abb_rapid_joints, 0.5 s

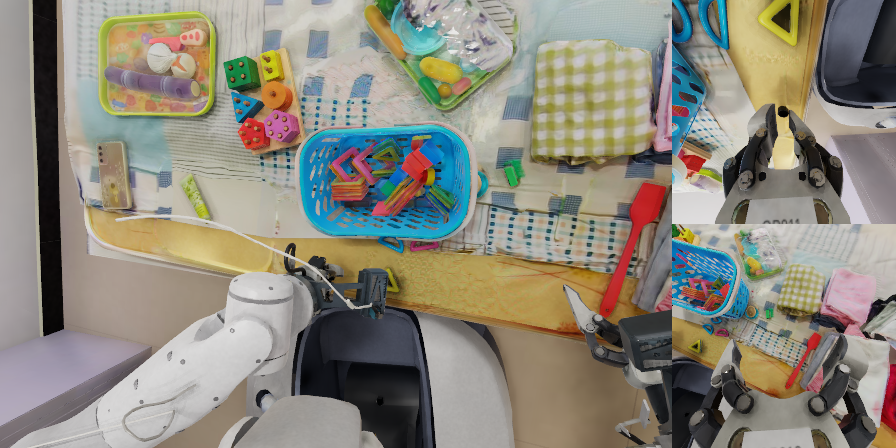R joints -125 -75 115 -115 -70 -31 32, 352 -341 214, 79 22 -57, 28 -96 2, 115. L joints 70 -83 -29 -70 80 -44 -67, 289 47 59, -3 -2 -100, -99 10 3, 15. Camera 454 -177 701, -10 31 -95, -3 -95 -31
T_ROB_R: MoveAbsJ [-124.8,-75.3,115.3,-114.7,-70.4,-30.6,31.6], vmax, fine, tool0;
T_ROB_R: g_MoveTo 114.8;
T_ROB_L: MoveAbsJ [69.7,-82.8,-28.6,-70.3,79.7,-43.7,-66.7], vmax, fine, tool0;
T_ROB_L: g_MoveTo 14.7;

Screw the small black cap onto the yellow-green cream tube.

T_ROB_R: MoveAbsJ [-127.8,-76.3,110.4,-110.8,-76.7,-36.7,13.6], vmax, fine, tool0;
T_ROB_R: g_MoveTo 28.0;
T_ROB_L: MoveAbsJ [67.3,-78.1,-32.2,-73.8,60.3,-43.0,-71.6], vmax, fine, tool0;
T_ROB_L: g_MoveTo 0.0;
